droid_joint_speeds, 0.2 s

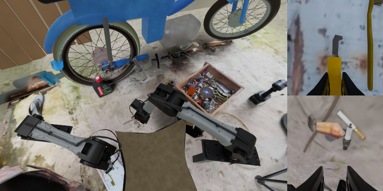R joints 60 180 106 -2 -9 81, 213 20 110, -1 29 -96, -35 -90 -27, 31. L joints -103 189 51 68 10 25, -81 185 87, -25 -30 -92, -77 64 0, 18. Camera -100 -76 1030, 49 8 -87, 11 -99 -3

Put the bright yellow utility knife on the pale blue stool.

[0.00, 0.16, 0.24, -0.04, 0.01, -0.01, 0.70, -0.01, 0.05, 0.12, -0.06, 0.00, -0.03, 0.86]
